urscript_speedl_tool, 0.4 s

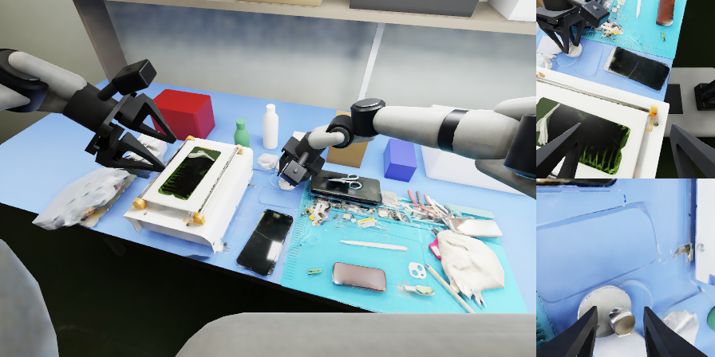R 48 483 481, -45 89 3, -81 -42 42, 37. L -172 279 338, 70 71 1, 0 1 -100, 70. Base. Camera 511, 0 71 70, 100 0 0

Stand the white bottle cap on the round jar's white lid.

speedl(in_tool([0.016, 0.048, -0.139, 0.47, -0.22, 0.02]), a=5) # right
rq_move(148) # right
speedl(in_tool([0.000, 0.000, 0.000, 0.00, 0.00, 0.00]), a=5) # left
rq_move(55) # left
set_base([0.000, 0.000, 0.000])
